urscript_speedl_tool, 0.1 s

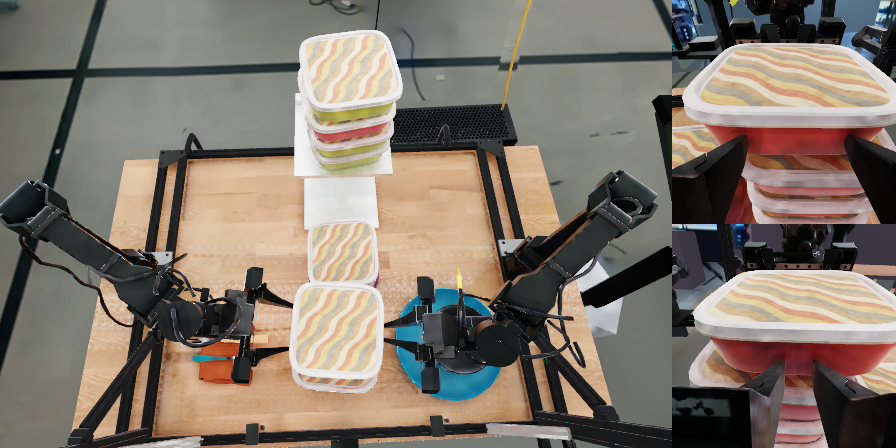R 88 694 81, -96 29 4, 3 -3 100, 17. L -79 690 90, 96 28 -5, -6 4 -100, 65. Camera 968, 0 92 38, 100 0 0

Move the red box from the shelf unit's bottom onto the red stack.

speedl(in_tool([0.003, -0.029, -0.001, 0.00, 0.00, 0.00]), a=5) # right
rq_move(202) # right
speedl(in_tool([0.003, 0.026, 0.000, -0.04, 0.04, -0.01]), a=5) # left
rq_move(46) # left
